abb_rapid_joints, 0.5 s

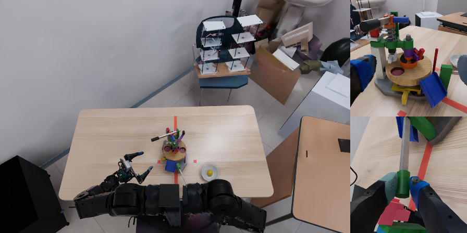R joints -23 46 -57 83 59 18 40, 116 -73 92, 70 64 -32, 27 -65 -71, 15. L joints -3 -62 54 78 -27 -22 -62, 235 139 204, 54 -84 6, -84 -54 -1, 83. Camera -131 -18 1224, 52 1 -86, -2 -100 -2
T_ROB_R: MoveAbsJ [-22.9,45.6,-57.3,83.3,58.7,18.1,40.3], vmax, fine, tool0;
T_ROB_R: g_MoveTo 14.6;
T_ROB_L: MoveAbsJ [-2.9,-61.8,54.4,78.1,-26.7,-21.8,-62.4], vmax, fine, tool0;
T_ROB_L: g_MoveTo 83.1;

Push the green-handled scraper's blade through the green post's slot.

T_ROB_R: MoveAbsJ [-22.6,46.5,-57.3,84.3,59.6,17.7,38.7], vmax, fine, tool0;
T_ROB_R: g_MoveTo 0.0;
T_ROB_L: g_MoveTo 84.0;
